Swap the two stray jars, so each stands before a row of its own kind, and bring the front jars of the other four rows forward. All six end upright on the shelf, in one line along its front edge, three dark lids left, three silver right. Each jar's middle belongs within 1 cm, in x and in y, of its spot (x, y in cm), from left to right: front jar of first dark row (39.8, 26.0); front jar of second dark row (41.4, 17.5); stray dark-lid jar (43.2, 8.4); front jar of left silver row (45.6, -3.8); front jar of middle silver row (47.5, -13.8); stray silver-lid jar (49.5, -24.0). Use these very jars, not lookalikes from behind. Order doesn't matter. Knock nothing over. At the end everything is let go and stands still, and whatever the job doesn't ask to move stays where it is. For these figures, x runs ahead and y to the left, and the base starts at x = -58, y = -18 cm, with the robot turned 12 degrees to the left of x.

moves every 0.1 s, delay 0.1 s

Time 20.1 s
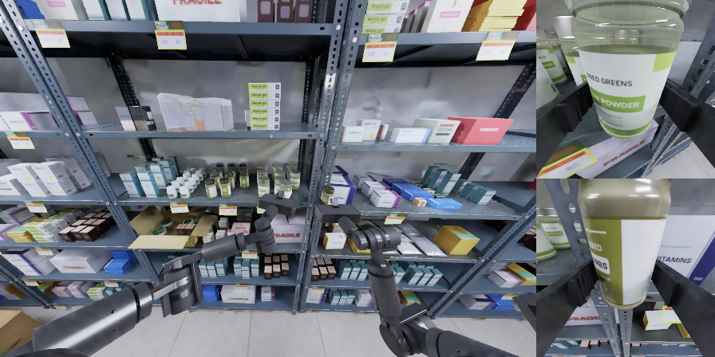C527 R574613413501517599600500499055e601665301 L524611426539517591592500461065e422625332 E500526

L514499500500503500500e502489506
L513499501
L513500500500502500500
Re495501496 L514499500500503499500
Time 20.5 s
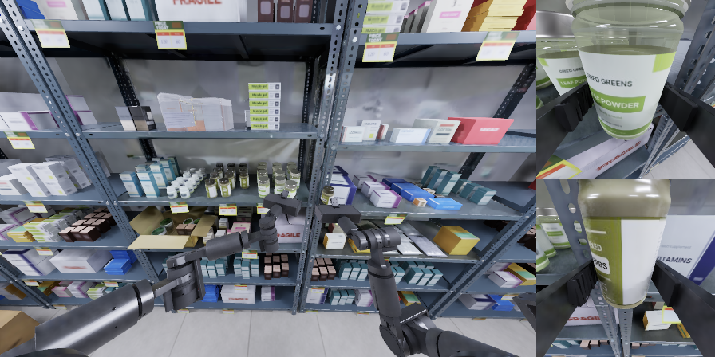C527 R574613413501517599600500499055e601665301 L530611426542518589590501457065e424621333 E500526

Re495501495 L513499500500502499500
L512500503500502500500e505487504
L511501506e504486505
L509500506
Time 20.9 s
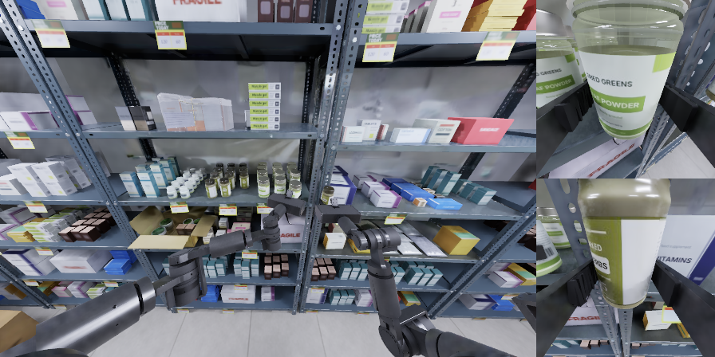C527 R574613413501517599600500499055e600665300 L536611427545517588589500454065e427618333 E500526

L508500505500501500500
L508500505
L507500505
L507500503500501500500e503490503
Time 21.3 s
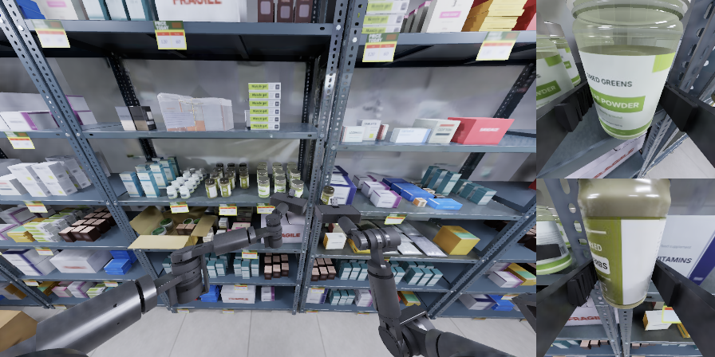C527 R574613413501517599600500499055e600665300 L539612429546517587588500453065e430614333 E500526

L506500503e501490504
L503499504
L503500503
Re495501496 L502501504
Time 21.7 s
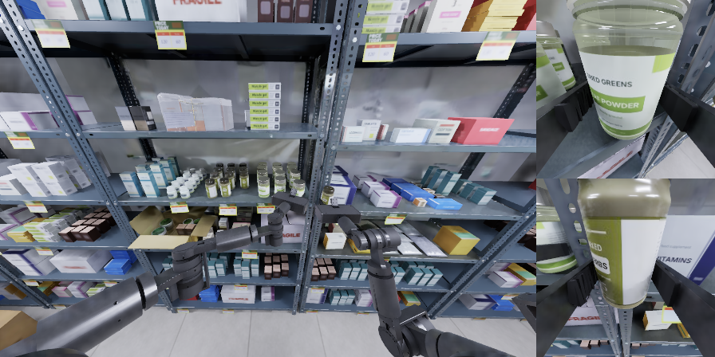C527 R574613413501517599600500499055e600665300 L541612431547517587588500453065e432611333 E500526

Re495501495 L502500504
L502500503
L502500503e500492504
L502500503e499492504
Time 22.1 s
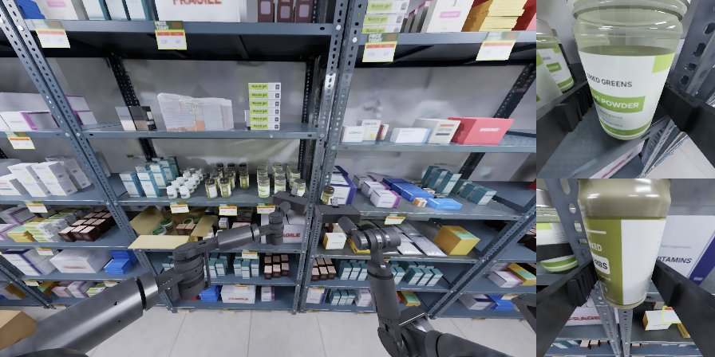C527 R574613413501517599600500499055e599665299 L542612432547518587588500452065e433610332 E500526

L501499503
L501501502
L501500502
L501500502
